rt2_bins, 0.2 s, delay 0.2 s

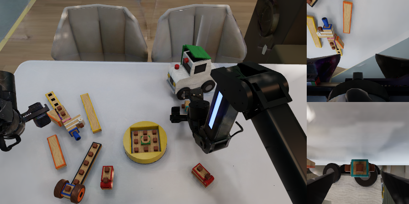R 519 -174 29, 86 -9 -50, 10 99 0, 83. L 365 335 197, 43 27 -86, -53 85 0, 79. Camera 5 27 702, 64 -7 -76, -11 -99 0

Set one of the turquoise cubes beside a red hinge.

0 128 128 128 128 128 128 0 128 128 128 128 128 128 13
